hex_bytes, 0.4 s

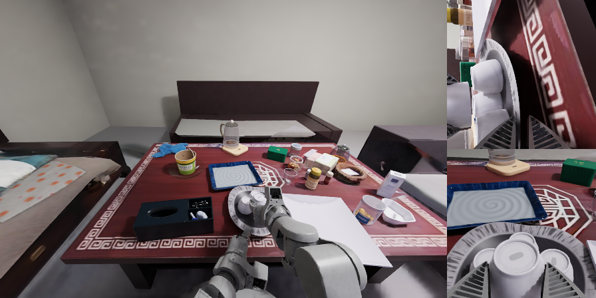R 157 514 447, 0 57 82, 100 0 0, 62. L 107 592 367, 39 42 82, -18 91 -38, 11. Base. Camera 624, 1 50 87, 100 -1 0

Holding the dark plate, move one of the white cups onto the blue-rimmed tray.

A80653B088C080477685B800800800800800800F32800800800
